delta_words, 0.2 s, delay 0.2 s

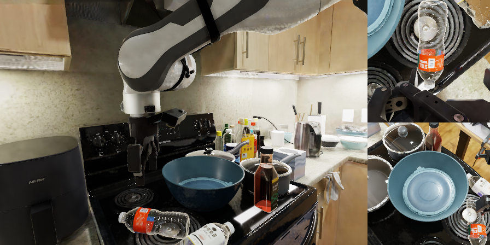R -104 204 447, 0 100 0, -16 0 -99, 88. Camera 392, -1 14 99, 100 4 0

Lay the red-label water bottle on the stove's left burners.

R left 3 up 4 tipaway 0 open 1
